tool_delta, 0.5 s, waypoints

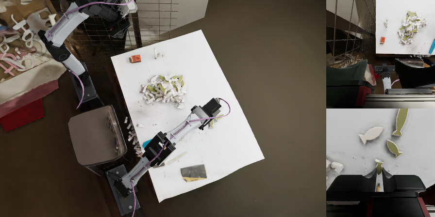R 191 1380 328, 22 96 17, 64 -1 -76, 16. L -201 1083 710, 45 88 18, 37 0 -93, 87. Camera 1405, 0 96 29, 100 0 0

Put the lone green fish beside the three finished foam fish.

R497498504502499499485 L500500500
